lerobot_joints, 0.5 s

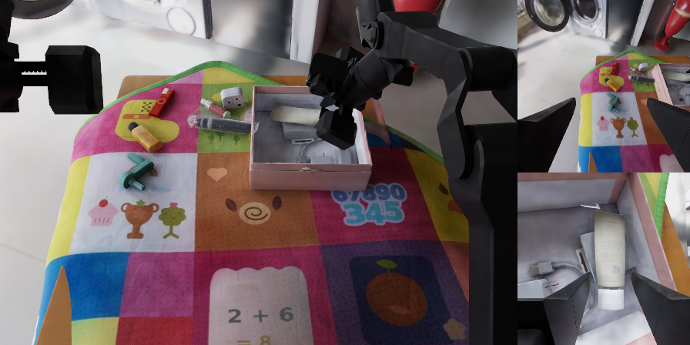R joints 2 135 112 -46 -22 -68, 536 -151 53, 32 39 -86, 93 -32 20, 48. L joints -1 71 73 -44 1 1, 355 219 279, 75 -4 -66, -5 -100 0, 86. Camera -18 -5 572, 63 -3 -78, -5 -100 0
{"right_j1.pos": 1.8, "right_j2.pos": 135.3, "right_j3.pos": 112.4, "right_j4.pos": -46.2, "right_j5.pos": -22.1, "right_j6.pos": -68.1, "right_grip.pos": 55, "left_j1.pos": -1.4, "left_j2.pos": 71.0, "left_j3.pos": 73.0, "left_j4.pos": -43.5, "left_j5.pos": 0.9, "left_j6.pos": 0.7, "left_grip.pos": 100}

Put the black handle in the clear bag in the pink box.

{"right_j1.pos": 1.8, "right_j2.pos": 134.7, "right_j3.pos": 115.2, "right_j4.pos": -49.8, "right_j5.pos": -22.1, "right_j6.pos": -68.1, "right_grip.pos": 55, "left_j1.pos": -1.4, "left_j2.pos": 71.0, "left_j3.pos": 73.0, "left_j4.pos": -43.5, "left_j5.pos": 0.9, "left_j6.pos": 0.7, "left_grip.pos": 100}
